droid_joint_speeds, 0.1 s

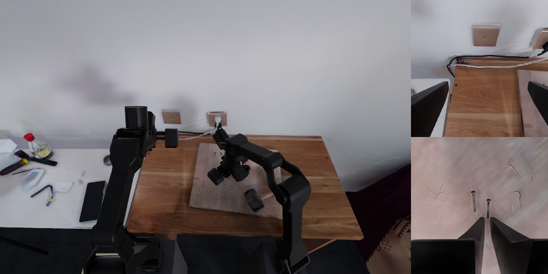R joints 30 115 81 -52 -1 168, 336 -36 28, 7 5 -100, -66 75 -1, 6. L joints 1 69 73 -45 1 0, 348 235 276, 75 0 -66, 0 -100 0, 86. Camera -118 47 838, 63 1 -77, 2 -100 0

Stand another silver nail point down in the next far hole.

[-0.02, -0.29, -0.30, 0.22, -0.05, -0.02, 0.91, 0.00, 0.00, 0.00, 0.00, 0.00, 0.00, 0.00]
